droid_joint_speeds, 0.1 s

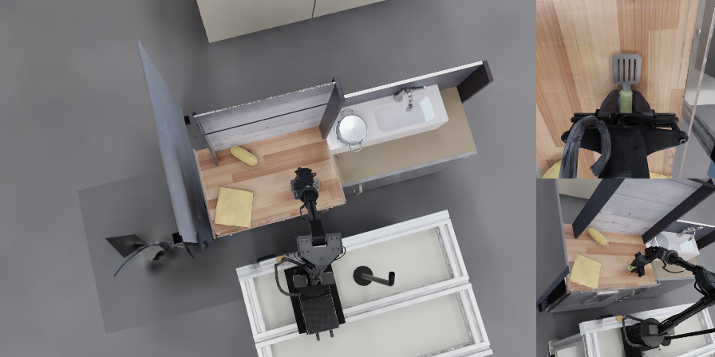R joints -8 12 35 1 40 -96, 266 -40 17, 1 -1 -100, -100 4 -1, 18. Camera 107 96 1502, 14 -3 -99, -23 -97 0

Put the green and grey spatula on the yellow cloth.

[0.00, -0.09, 0.02, 0.00, 0.07, -0.07, 1.00]
